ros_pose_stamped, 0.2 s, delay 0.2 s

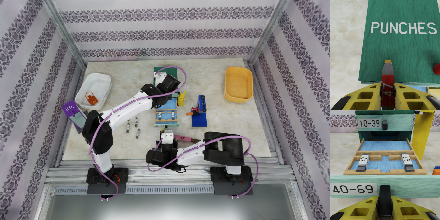R 203 9 97, 98 1 -18, 1 -100 0, 12. L 378 34 198, 71 3 -70, 4 -100 -1, 12. Camera -162 3 957, 49 1 -87, -1 -100 -2
right_pose: {position: {x: 0.2027, y: 0.0088, z: 0.0973}, orientation: {x: -0.768, y: -0.004, z: -0.641, w: 0.004}}
right_gripper: {position: 0.0119}
left_pose: {position: {x: 0.3783, y: 0.0338, z: 0.1981}, orientation: {x: -0.923, y: -0.017, z: -0.384, w: 0.011}}
left_gripper: {position: 0.0118}

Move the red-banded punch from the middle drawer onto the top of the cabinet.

right_pose: {position: {x: 0.2026, y: 0.0089, z: 0.0972}, orientation: {x: -0.767, y: -0.004, z: -0.641, w: 0.003}}
right_gripper: {position: 0.0000}
left_pose: {position: {x: 0.4254, y: 0.0421, z: 0.1866}, orientation: {x: -0.949, y: 0.015, z: -0.315, w: -0.011}}
left_gripper: {position: 0.0000}
